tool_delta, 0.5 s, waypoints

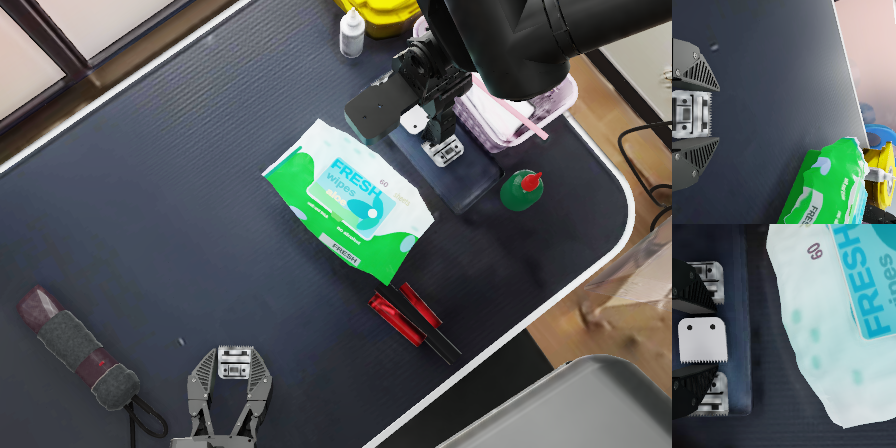R 110 926 320, 0 100 0, -60 0 80, 51. L -132 943 -6, 1 57 82, 100 0 -1, 45. Camera 960, 0 98 18, 100 0 0

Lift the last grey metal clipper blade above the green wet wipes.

R510495460500500500501 L516500489501500499493
